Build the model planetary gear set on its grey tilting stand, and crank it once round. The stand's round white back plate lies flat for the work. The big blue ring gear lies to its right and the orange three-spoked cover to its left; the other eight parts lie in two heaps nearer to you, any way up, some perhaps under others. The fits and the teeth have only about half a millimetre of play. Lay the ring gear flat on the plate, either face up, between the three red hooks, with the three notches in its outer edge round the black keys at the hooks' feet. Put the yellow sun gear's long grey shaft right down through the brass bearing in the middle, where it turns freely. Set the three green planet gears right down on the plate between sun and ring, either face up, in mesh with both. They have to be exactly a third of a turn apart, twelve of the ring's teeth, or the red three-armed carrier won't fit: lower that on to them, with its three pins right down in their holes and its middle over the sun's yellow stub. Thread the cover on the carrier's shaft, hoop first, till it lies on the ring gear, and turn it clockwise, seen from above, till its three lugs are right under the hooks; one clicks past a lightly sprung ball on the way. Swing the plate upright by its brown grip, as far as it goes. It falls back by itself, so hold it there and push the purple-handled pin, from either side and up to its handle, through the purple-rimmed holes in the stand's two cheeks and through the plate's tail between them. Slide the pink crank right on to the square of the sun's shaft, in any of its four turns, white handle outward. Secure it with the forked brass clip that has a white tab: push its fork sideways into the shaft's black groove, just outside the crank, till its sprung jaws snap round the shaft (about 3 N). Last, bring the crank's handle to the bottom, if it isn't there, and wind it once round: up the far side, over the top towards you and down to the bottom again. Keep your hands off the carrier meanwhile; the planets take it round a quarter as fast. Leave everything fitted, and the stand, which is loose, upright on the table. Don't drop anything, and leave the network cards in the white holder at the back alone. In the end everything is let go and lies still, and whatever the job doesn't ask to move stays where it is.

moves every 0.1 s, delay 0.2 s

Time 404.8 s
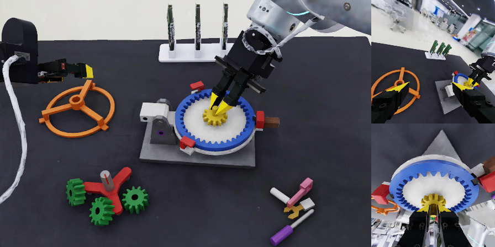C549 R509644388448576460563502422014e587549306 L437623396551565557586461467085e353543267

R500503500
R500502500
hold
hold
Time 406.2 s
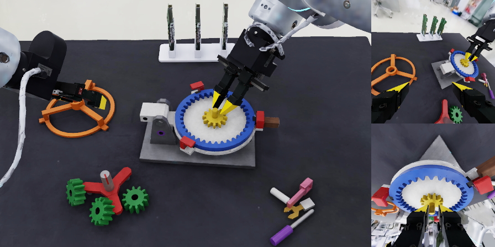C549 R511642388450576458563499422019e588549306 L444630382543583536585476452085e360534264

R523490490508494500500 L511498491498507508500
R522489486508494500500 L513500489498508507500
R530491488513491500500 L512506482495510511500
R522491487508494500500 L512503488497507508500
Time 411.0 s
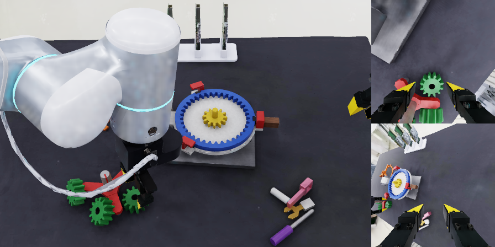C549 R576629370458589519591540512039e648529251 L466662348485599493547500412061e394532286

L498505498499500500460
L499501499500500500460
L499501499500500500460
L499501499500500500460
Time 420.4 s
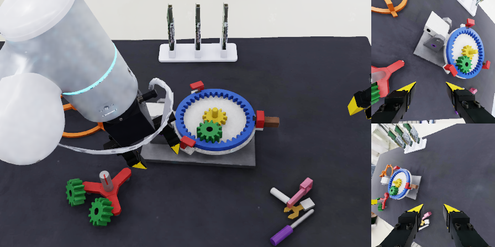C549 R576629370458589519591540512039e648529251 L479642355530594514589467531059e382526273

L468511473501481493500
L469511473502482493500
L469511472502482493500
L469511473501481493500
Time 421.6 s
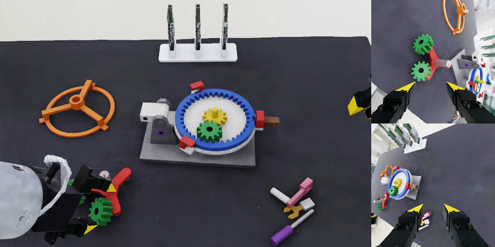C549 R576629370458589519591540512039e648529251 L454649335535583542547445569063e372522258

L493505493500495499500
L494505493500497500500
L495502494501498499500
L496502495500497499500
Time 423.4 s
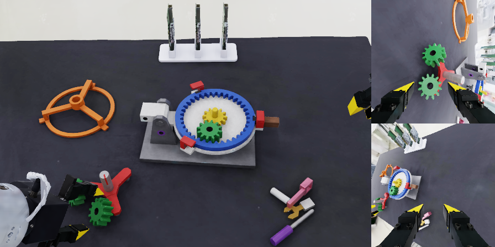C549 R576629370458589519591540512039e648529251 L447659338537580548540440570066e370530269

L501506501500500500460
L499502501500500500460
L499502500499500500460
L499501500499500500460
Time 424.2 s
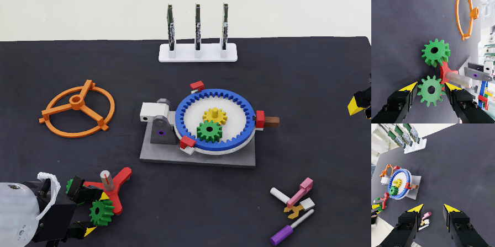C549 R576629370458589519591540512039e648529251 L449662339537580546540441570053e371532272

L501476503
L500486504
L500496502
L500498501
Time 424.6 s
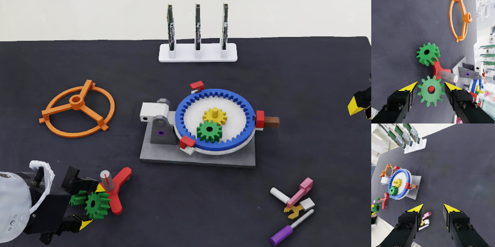C549 R576629370458589519591540512039e648529251 L449655339537580547540441570053e368528264

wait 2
L494479494500500501490
L489459487500501502490
L505446507502502504490
L522447529502503506490
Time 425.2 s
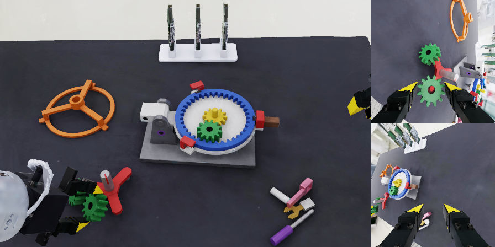C549 R576629370458589519591540512039e648529251 L447652337536582544542444571053e367526259

L531459539504505508490
L531469537504505508490
L530482531501506509490
L521487522501504505490
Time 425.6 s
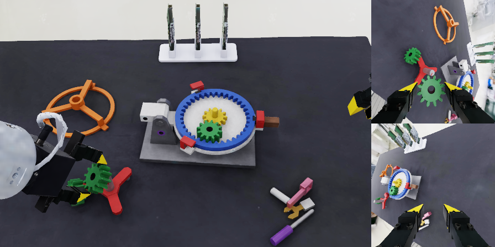C549 R576629370458589519591540512039e648529251 L453637345530585543548448571053e369520248

L522492522501504505490
L523499524499504508490
L529497530499506509490
L523496522500505506490
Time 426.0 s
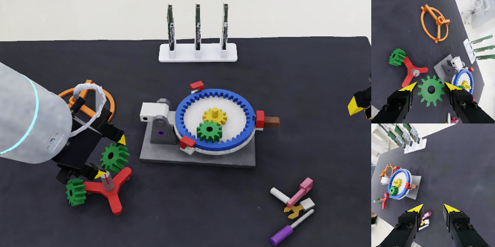C549 R576629370458589519591540512039e648529251 L460634353524588540556454568053e377518253

L522497522500504506490
L523500525499504508490
L530498531500505509490
L524498521500504506490
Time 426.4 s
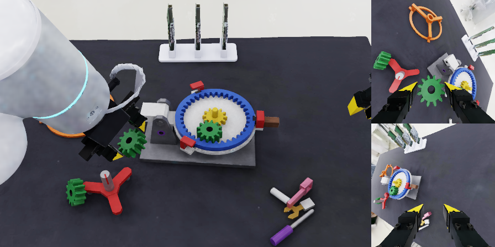C549 R576629370458589519591540512039e648529251 L467634360518591537563460566053e385517260

L524499521500504506490
L524500525499504508490
L530499530499505509490
L524498521500504506490
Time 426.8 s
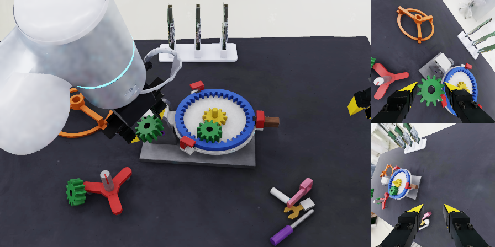C549 R576629370458589519591540512039e648529251 L475634370509593535571469564053e397518268

L524498522500504506490
L523500525499504508490
L530499531500504509490
L525499521500504506490
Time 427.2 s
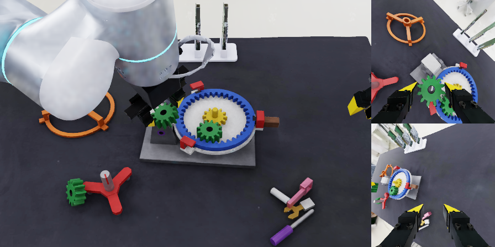C549 R576629370458589519591540512039e648529251 L483634379501595532577478560053e408520275

L525503520500504506490
L521506522499504508490
L523507523499504508490
L522507519500503506490
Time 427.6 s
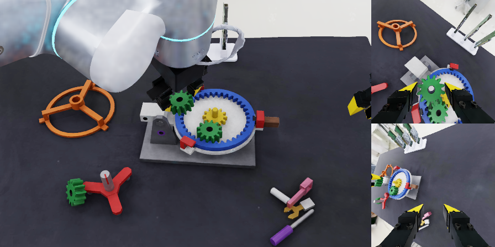C549 R576629370458589519591540512039e648529251 L491634388493595531582487557053e420525281

L516504513500502504490
L511507509500502503490
L508509507
L506510505500501502490
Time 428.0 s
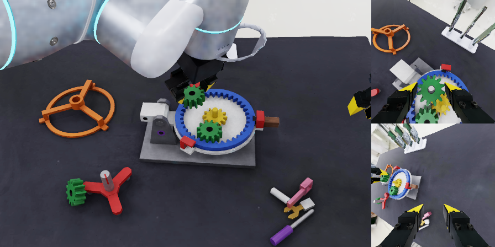C549 R576629370458589519591540512039e648529251 L497636394487594530584494554053e430530285

L503511504499501503490
L503508504
L503507505
L501507504500501502490
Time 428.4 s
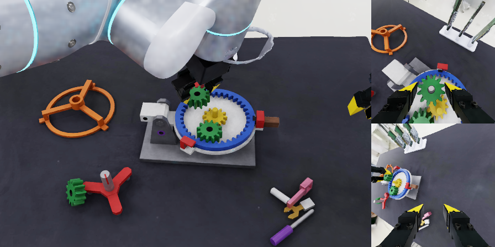C549 R576629370458589519591540512039e648529251 L499639395485594530585497552053e433532287

L501508503
L502508503
L501505503
L499503502
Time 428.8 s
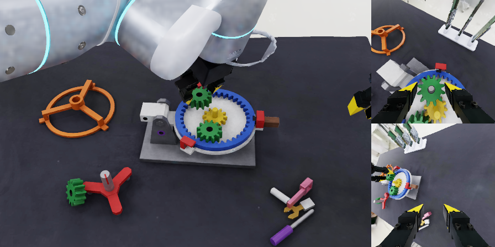C549 R576629370458589519591540512039e648529251 L500640396484594530586498552053e435534288

L499502501
L499502501
L499502501
L499502501
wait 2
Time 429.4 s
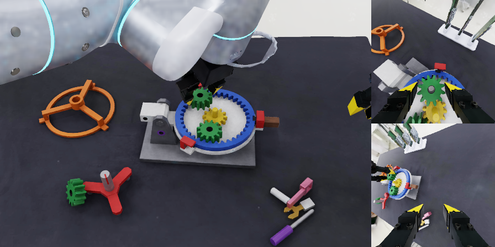C549 R576629370458589519591540512039e648529251 L501642397484594530586498552053e436535289

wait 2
L499502499499500501490
L499505499499501502490
L500506500
L500505499
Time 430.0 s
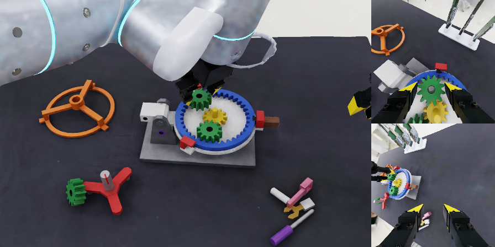C549 R576629370458589519591540512039e648529251 L500642397483594530586499551053e436535289

L499504500
L500504500
L500505499
L500504499
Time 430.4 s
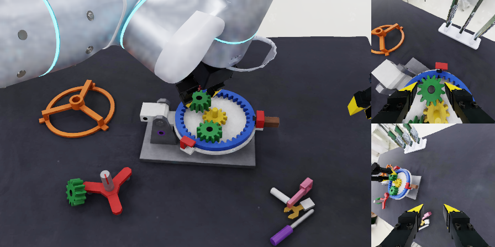C549 R576629370458589519591540512039e648529251 L500644397482594530586500551053e437536290

L500502499
hold
hold
L500503499
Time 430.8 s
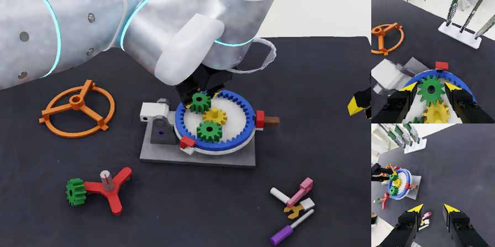C549 R576629370458589519591540512039e648529251 L500645397482594530586500551053e437536290

L500505500
L500506500
L500507500
L500504500500500501514
L500502499500500501506
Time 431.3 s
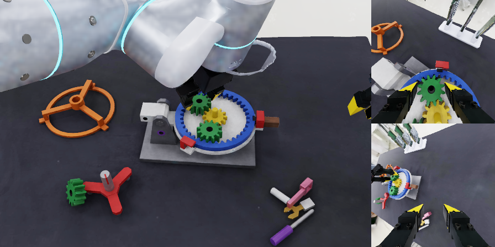C549 R576629370458589519591540512039e648529251 L500646397482594530586500551053e437536290

hold
hold
hold
hold
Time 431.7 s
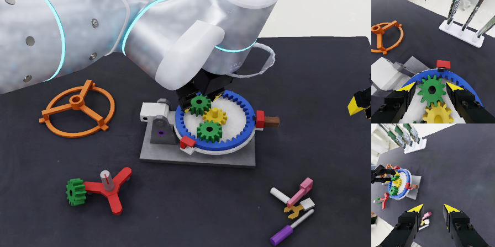C549 R576629370458589519591540512039e648529251 L500647397482594530586501551059e437537291

hold
L502493498
L503488497
L505480495
L505474495
L492481488501496494500
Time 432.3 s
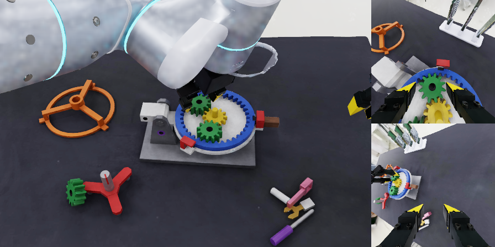C549 R576629370458589519591540512039e648529251 L500645396481594529586502551059e437535289

L479490482502491490500
L471497481500491492500
L468498480500491491500
L469498479501489489500
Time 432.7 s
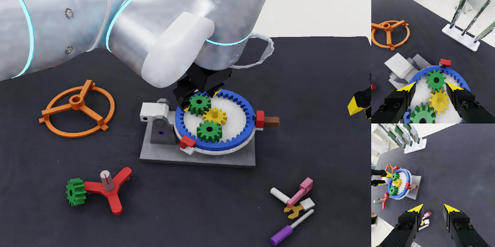C549 R576629370458589519591540512039e648529251 L498640391486594530582494557059e431530285

L469500480499491491500
L467500480499491491500
L467499479500489490500
L470500480500491492500
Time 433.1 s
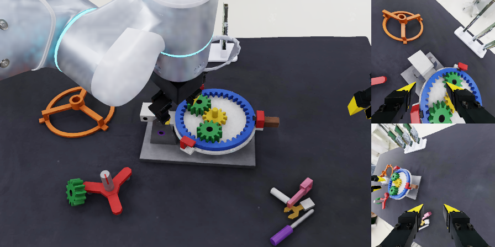C549 R576629370458589519591540512039e648529251 L488640384495595530573483567059e419524280

L469500481500491491500
L468500478501489489500
L469501480500490491500
L467502479499490492500
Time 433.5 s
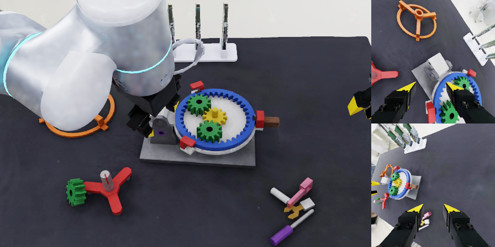C549 R576629370458589519591540512039e648529251 L479639376504595532560472575059e407520275

L468499479500489490500
L471500481500491491500
L469501480500490491500
L468501478501489489500
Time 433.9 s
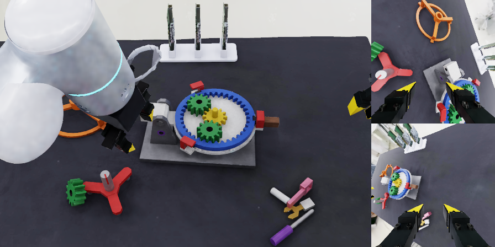C549 R576629370458589519591540512039e648529251 L468639369512594533545465582059e395518268

L471502480500491491500
L468505479499489491500
L469504479500488489500
L473506481500491491500
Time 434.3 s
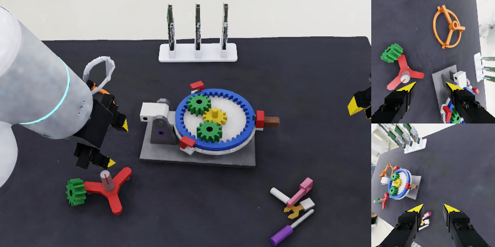C549 R576629370458589519591540512039e648529251 L459639362519591537529459586059e384518261

L471510481500489491500
L470510480500487488500
L475512481499491492500
L475514482499491492505
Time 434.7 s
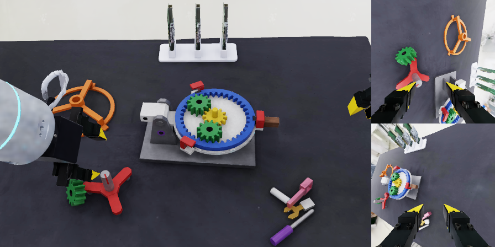C549 R576629370458589519591540512039e648529251 L450640356527587542511454588059e375519256

L479511485500490491505
L478515483498490491500
L486511489499494495500
L488509491499495496500
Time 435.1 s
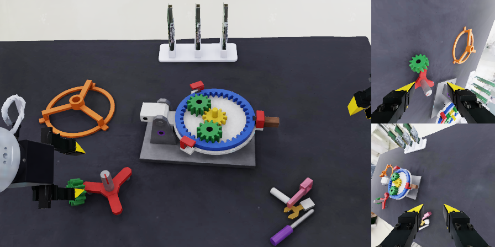C549 R576629370458589519591540512039e648529251 L441644350531583546494453588063e368523254

L489506493500495495500
L488507492500495495500
L490507493499496496500
L492506494499497497500
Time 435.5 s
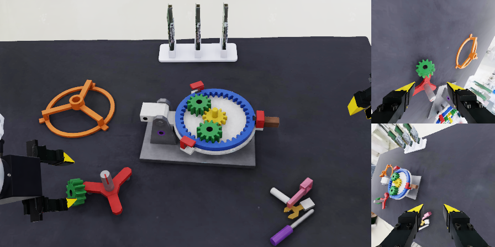C549 R576629370458589519591540512039e648529251 L437647347533581548485454587063e363526254

L493503497500497497500
L493503497500497497500
L493503497500497498500
L493503497500497498500
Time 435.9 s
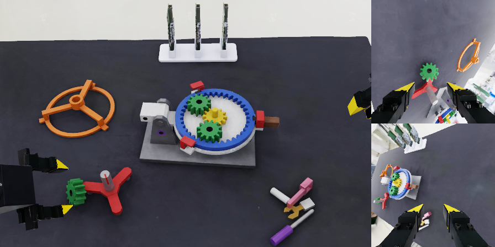C549 R576629370458589519591540512039e648529251 L435649345535580549480455587063e360528254

L495502497
L496501498
L498499500
L498499501
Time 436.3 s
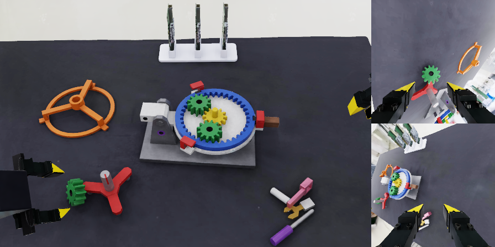C549 R576629370458589519591540512039e648529251 L433650344535579550477456587063e358530254

hold
hold
hold
hold
